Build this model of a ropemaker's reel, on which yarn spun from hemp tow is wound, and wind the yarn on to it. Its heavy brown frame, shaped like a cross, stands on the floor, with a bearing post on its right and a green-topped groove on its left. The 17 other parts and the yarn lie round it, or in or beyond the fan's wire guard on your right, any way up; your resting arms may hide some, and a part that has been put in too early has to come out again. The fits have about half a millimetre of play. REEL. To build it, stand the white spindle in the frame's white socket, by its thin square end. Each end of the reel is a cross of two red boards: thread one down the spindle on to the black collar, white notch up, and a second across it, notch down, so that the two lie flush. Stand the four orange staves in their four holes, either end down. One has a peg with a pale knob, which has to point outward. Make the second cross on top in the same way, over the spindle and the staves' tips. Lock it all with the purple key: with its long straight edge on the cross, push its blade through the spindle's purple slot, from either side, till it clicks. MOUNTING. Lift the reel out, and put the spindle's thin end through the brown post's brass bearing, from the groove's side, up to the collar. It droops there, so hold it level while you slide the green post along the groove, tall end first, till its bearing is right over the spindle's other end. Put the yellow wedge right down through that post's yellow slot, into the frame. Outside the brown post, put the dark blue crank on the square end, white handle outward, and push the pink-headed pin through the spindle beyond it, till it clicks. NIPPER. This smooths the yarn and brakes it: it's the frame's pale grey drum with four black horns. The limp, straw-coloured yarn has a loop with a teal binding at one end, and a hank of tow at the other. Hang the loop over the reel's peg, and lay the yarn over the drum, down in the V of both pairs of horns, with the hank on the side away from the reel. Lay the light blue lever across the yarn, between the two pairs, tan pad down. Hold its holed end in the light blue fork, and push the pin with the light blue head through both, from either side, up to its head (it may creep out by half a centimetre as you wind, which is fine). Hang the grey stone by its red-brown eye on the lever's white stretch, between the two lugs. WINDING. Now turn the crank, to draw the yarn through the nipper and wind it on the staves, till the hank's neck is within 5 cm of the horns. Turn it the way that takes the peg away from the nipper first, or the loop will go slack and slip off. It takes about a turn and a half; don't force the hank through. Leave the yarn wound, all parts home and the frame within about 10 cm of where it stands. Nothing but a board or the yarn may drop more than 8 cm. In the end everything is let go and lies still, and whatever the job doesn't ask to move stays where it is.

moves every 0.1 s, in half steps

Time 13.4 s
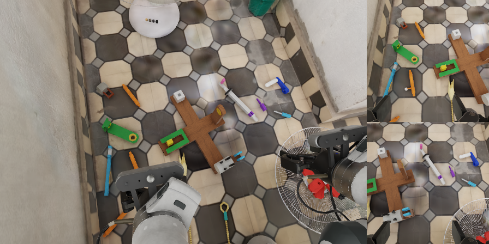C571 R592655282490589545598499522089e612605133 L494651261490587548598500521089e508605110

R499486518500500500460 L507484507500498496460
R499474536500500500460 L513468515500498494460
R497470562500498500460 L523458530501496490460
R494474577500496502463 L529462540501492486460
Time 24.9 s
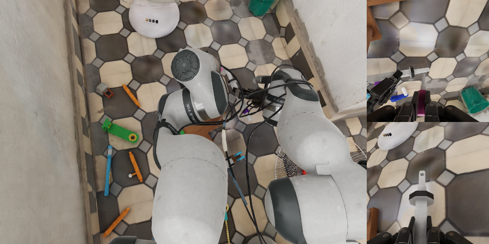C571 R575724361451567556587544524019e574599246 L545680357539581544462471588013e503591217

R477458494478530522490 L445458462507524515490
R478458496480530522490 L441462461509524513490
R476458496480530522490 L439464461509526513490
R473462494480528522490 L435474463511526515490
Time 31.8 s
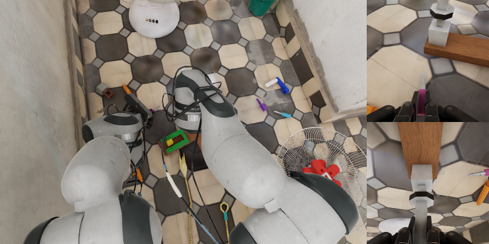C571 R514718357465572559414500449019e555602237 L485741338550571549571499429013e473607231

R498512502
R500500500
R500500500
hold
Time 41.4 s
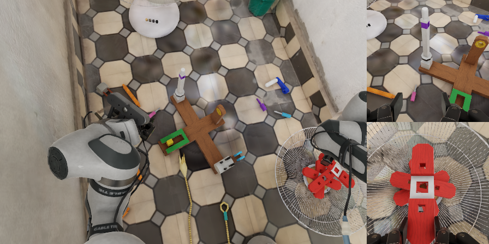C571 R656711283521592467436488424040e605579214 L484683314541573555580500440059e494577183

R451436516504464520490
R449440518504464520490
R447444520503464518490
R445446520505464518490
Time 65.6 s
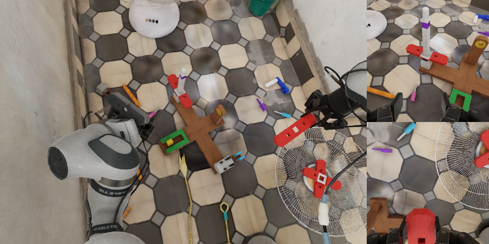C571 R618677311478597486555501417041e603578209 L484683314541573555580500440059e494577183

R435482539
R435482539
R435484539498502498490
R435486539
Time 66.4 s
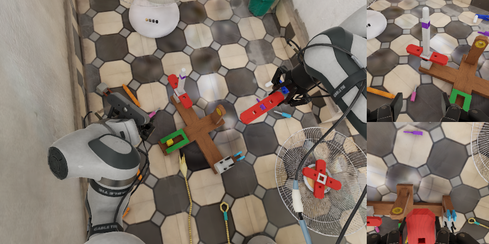C571 R589671328479597486554500416041e596580220 L484683314541573555580500440059e494577183

R435492539
R433492540
R433494540500502500490
R433494540
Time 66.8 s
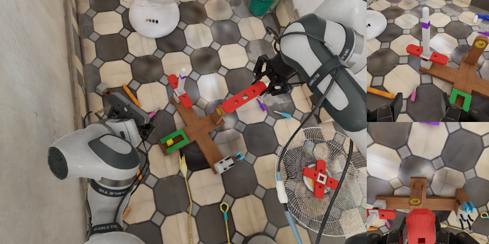C571 R574670336479597487553500415041e592583227 L484683314541573555580500440059e494577183

R433496540
R433498542498502500490
R433500542
R433500542
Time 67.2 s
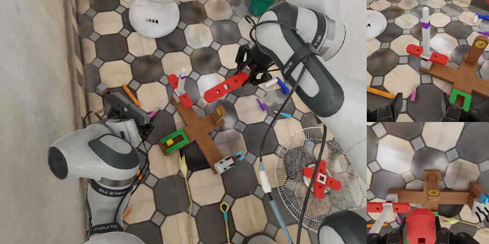C571 R560670344478597487553500415041e588588235 L484683314541573555580500440059e494577183

R433500542
R431502542500502500490
R433504542
R433506542
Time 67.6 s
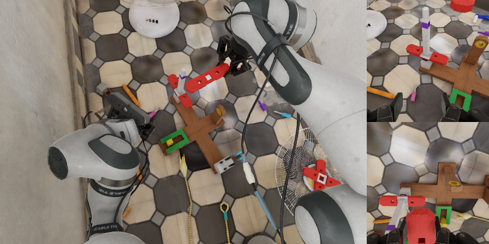C571 R545671352478597487552500415041e582595244 L484683314541573555580500440059e494577183

R435508541
R435512541500502498490
R437516539
R439518537
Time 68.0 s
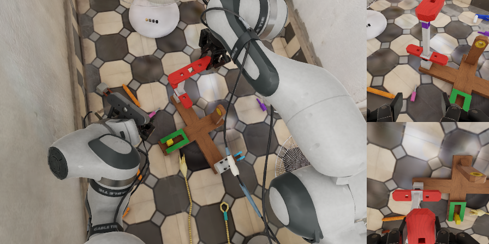C571 R531675360479597487552500414041e577605253 L484683314541573555580500440059e494577183

R456516528
R474510520
R491500509
R498496502
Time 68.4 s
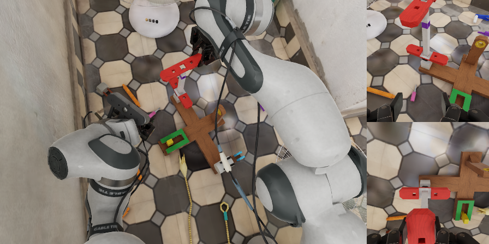C571 R526677363479597487552500414041e574612258 L484683314541573555580500440059e494577183

hold
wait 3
R502504500500502502490
R504510500500504504490
R502510500
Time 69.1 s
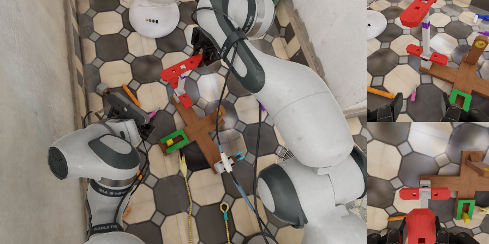C571 R527678363477597487550501413041e575611257 L484683314541573555580500440059e494577183

R502510500
R500510500500500502490
R504512502
R504512502500500504490
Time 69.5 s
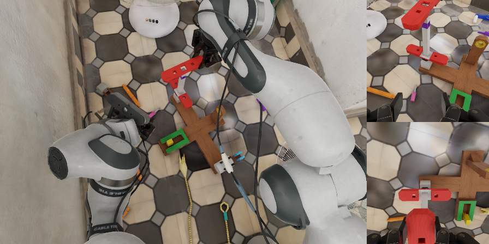C571 R527680363476596487550501413041e575610257 L484683314541573555580500440059e494577183

R502504500
hold
R500506500
R500512502
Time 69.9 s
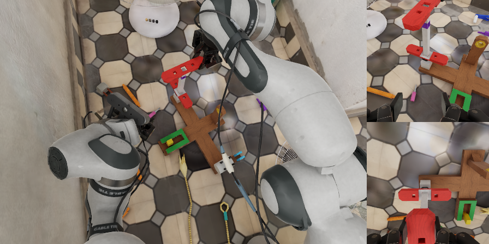C571 R527681363475596487550501413041e576610256 L484683314541573555580500440059e494577183

R500514502
R498514502
R498514502
R500514502
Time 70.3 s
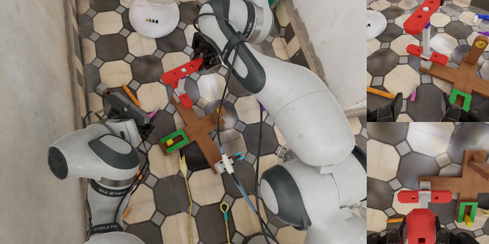C571 R527684363475596487550501413041e576610256 L484683314541573555580500440059e494577183

R500514502
R498516502
R498516502
R498516502
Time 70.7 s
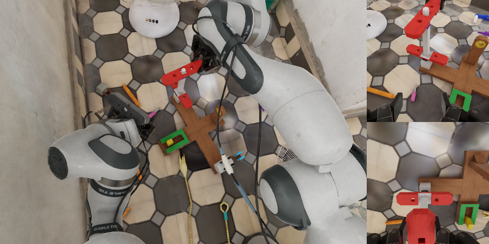C571 R527686363475596487550501413041e575610256 L484683314541573555580500440059e494577183

R500514502
R500512502
R500512502
R498512502
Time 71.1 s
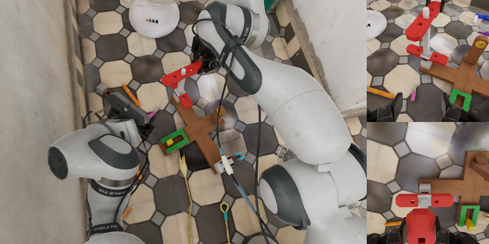C571 R527689363475596487550501413041e575610257 L484683314541573555580500440059e494577183

R498514502
R498516502
R500510502
R500504502
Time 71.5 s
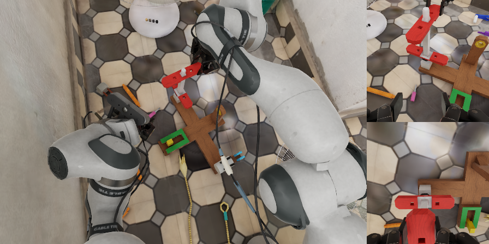C571 R527691363475596487550501413041e575610257 L484683314541573555580500440059e494577183

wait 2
R500506500
R500512500
R500514500
R500514500
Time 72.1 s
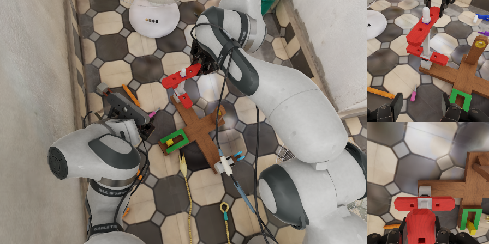C571 R527693363475596487550502413041e575610257 L484683314541573555580500440059e494577183

R500514500
R500514502
R498514502
R498514502
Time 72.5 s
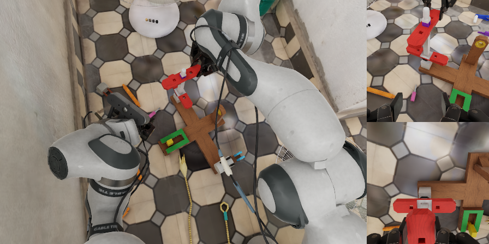C571 R527695363475596487550502413041e575611257 L484683314541573555580500440059e494577183

R498514500
R500516500
R500514500
R500514502
